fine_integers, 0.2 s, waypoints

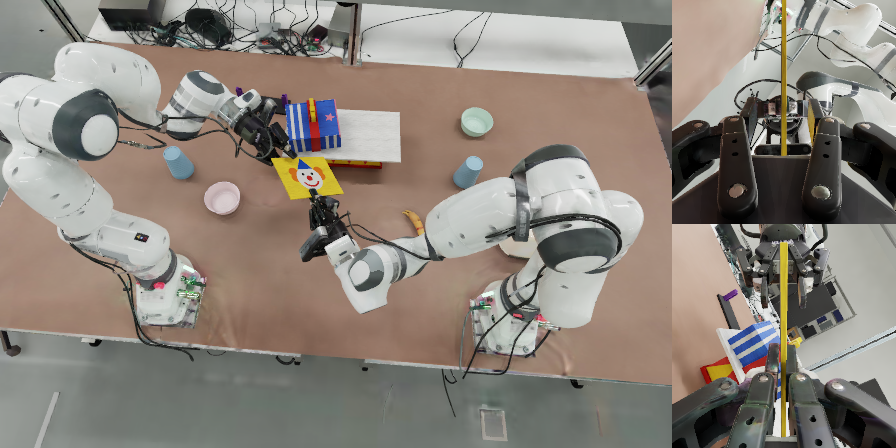R 193 81 278, 86 51 -1, 26 -43 87, 4. L 286 158 289, -53 -81 -24, 26 -43 86, 40. Camera -292 -4 1190, 40 2 -92, 8 -100 2
19265,8064,27834,14140,14225,19269,405,28606,15814,28921,18771,-959,-7330,3960

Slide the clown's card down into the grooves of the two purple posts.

19266,8048,27815,14156,14219,19277,0,28357,15811,29110,18795,-962,-7276,3959
